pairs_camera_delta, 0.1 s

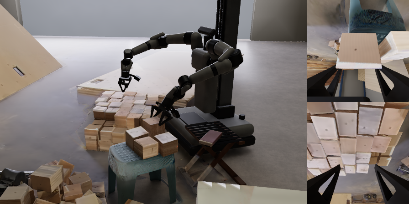R -204 -95 2227, -7 93 36, -16 34 -93, 89. L 14 99 1632, -54 84 -5, 52 29 -80, 82. Camera 1050, 0 -94 -34

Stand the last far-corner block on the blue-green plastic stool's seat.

R: position x=+0 y=+0 z=+0 grip=+1 | L: position x=-5 y=+9 z=+1 rotation rx=+0.1 ry=-0.1 rz=-0.1 grip=-41
